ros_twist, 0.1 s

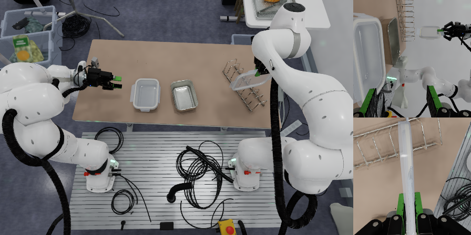R 367 -404 270, -5 -1 -100, -97 -24 5, 14. L 382 281 158, -2 -98 -20, 0 -20 98, 70. Camera -206 -5 1080, 39 -1 -92, -1 -100 1

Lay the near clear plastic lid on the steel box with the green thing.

right_twist: {linear: {x: 0.008, y: 0.144, z: -0.016}, angular: {x: -0.08, y: 0.49, z: -0.63}}
right_gripper: {position: 0.000}
left_twist: {linear: {x: 0.000, y: 0.000, z: 0.000}, angular: {x: 0.00, y: 0.00, z: 0.00}}
left_gripper: {position: 0.070}
